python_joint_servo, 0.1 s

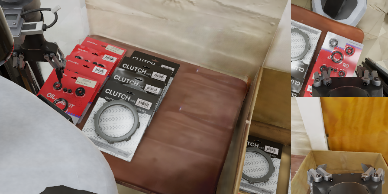R joints -8 -34 -19 110 93 -31 -39, 417 -441 323, 76 32 -57, 39 -92 0, 90. L joints 90 11 -62 -138 -7 1 83, 252 262 97, 0 1 -100, -60 80 1, 67. Camera -19 -247 731, 48 37 -80, 62 -79 0
right.servo_j([-0.138, -0.593, -0.328, 1.923, 1.617, -0.549, -0.677])
right.gripper.move(0.090)
left.servo_j([1.567, 0.199, -1.086, -2.405, -0.127, 0.010, 1.455])
left.gripper.move(0.067)

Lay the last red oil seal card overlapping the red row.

left.servo_j([1.200, 0.218, -0.838, -2.298, -0.256, -0.144, 1.521])
left.gripper.move(0.089)
